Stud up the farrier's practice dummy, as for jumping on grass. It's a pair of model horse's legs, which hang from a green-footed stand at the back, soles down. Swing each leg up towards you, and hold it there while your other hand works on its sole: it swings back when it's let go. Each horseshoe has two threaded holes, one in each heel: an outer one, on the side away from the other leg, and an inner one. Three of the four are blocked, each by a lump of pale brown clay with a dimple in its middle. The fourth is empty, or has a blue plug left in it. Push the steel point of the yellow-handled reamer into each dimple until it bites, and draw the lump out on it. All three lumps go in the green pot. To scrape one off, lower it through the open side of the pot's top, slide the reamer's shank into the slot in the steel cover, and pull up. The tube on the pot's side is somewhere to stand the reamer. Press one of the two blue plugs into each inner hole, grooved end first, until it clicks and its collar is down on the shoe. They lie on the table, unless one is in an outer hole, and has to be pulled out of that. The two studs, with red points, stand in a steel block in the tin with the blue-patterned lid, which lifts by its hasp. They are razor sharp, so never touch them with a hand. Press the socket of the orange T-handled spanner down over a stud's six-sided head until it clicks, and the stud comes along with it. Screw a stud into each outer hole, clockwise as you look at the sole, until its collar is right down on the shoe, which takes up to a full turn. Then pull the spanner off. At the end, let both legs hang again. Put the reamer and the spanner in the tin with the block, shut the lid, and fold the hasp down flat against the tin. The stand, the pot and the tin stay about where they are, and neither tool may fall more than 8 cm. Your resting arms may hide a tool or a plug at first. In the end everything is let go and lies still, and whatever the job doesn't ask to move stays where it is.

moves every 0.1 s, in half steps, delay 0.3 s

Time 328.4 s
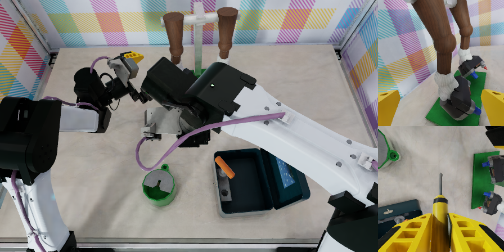C560 R501626321489593535498464593018 L474636378580497559559522422094

R480498502498504512490
R480498502500504510490
R483498502498502509490
R486498501499502507490
R486500501499502507490
R486500501499502507490
R486500501499502507490
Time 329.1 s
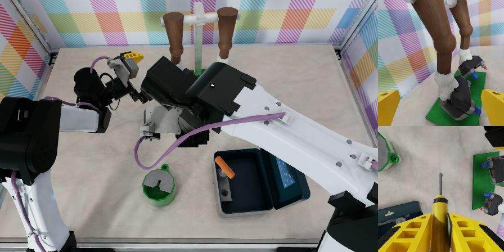C560 R501626321488593535500464593018 L474636378580497559559522422094

R486500501499502507490
R486500501499500507490
R486500501499500507490
R486500501
R489500501
R489500501
R489500501
R489500501
R489500501
R489500501
R492500501
R498496506496514512490
R504494511491528521490
R510490516489540530490
R512486517488546534490
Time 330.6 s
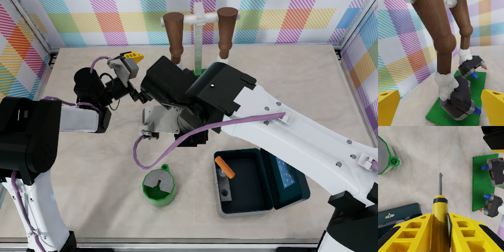C560 R500626321486593535500465594018 L474636378580497559559522422094

R509482515488546537490
R503480515487546538490
R503482515484546539490
R505484517484546539490
R506484515484546539490
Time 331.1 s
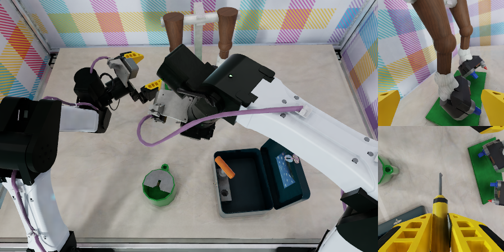C560 R504624324481592534528472592018 L474636378580497559559522422094

R504482514484546539490
R501478514486546540490
R502478517486546540490
R503478515483544540490
R503476518483544540490
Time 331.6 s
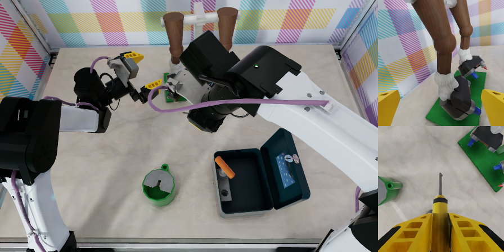C560 R508622327473591532557488581018 L474636378580497559559522422094

R505476517483544540490
R503476515483544540490
R504474514481542542490
R503472515483542543490
R505472517483542543490
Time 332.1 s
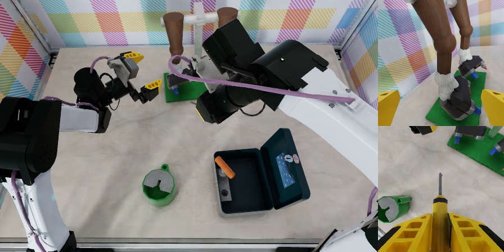C560 R513619330464587533579509561018 L474636378580497559559522422094

R504472514483542543490
R503470515481540542490
R505468517480540543490
R505468517480538543490
R507470514480538543490
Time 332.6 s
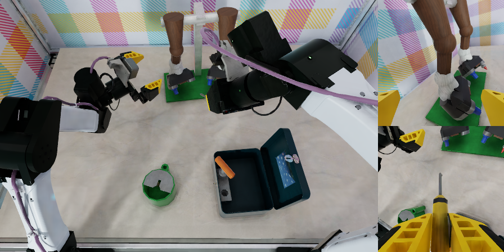C560 R517615332456583535588532534018 L474636378580497559559522422094

R500476510488526534490
R491480508494514523490
R484484507499504514490
R482488509501502511490
R485490509502500510490
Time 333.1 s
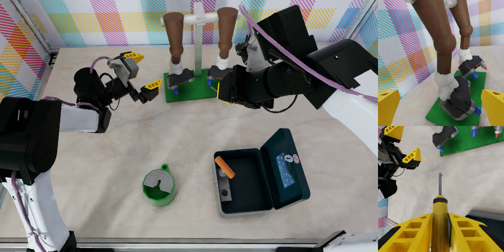C560 R522612333449577537585552508018 L474636378580497559559522422094

R487490510504500508490
R487492510505498507490
R488492508503498505490
R488492508503498505490
R486492507503498505490
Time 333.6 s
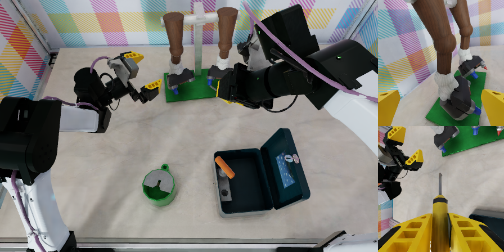C560 R521611333447576537584555505018 L474636378580497559559522422094

R488492508503498505490
R488492508503498505490
R486492507503498505490
R488492508503498505490
R488492508503498505490
R488492508503498505490
R488492508503498505490
R488492508503498505490
R489492507503498505490
R491494505
R493496505
R495500503
R495500503
R495500503
